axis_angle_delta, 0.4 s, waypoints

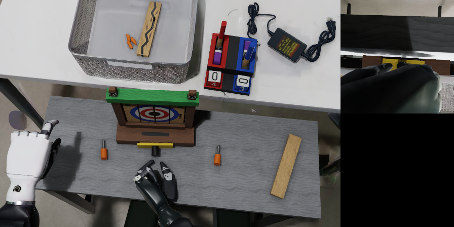R 374 102 -63, 89 -10 -45, 9 99 -6, 16, tips -29 89 166, -31 131 175, -32 98 117, -51 101 113, -69 103 108. L 391 323 78, 74 -12 -67, 67 3 74, 38, tips -12 93 169, -14 149 179, 0 104 118, 20 108 119, 38 109 119. Camera 150 50 875, 36 3 -93, 8 -100 0

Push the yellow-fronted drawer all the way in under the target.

right position: 0.8 0.1 0.0; rotation: -0.27 0.72 -0.64 0.4; gripper: 1.3; thumb: 0.0 -0.1 0.0; index: 0.0 0.1 0.0
left position: 0.0 0.1 -0.1; rotation: -0.22 0.03 -0.98 0.4; gripper: 4.4; thumb: 0.0 0.1 0.0; index: 0.0 -0.1 0.0; ring: 0.0 0.0 0.0
